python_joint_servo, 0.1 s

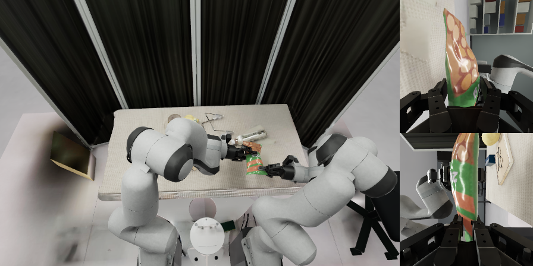R joints -55 27 9 -141 51 82 -122, 317 -268 151, 12 99 5, 0 5 -100, 10. L joints -20 20 -16 -132 -111 126 19, 389 -229 160, -2 -96 -29, -1 -29 96, 50. Camera -160 47 1185, 56 0 -83, -1 -100 0
right.servo_j([-0.955, 0.472, 0.153, -2.454, 0.890, 1.433, -2.130])
right.gripper.move(0.010)
left.servo_j([-0.355, 0.347, -0.287, -2.302, -1.940, 2.193, 0.334])
left.gripper.move(0.050)

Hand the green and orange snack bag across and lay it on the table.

right.gripper.move(0.000)
left.gripper.move(0.009)
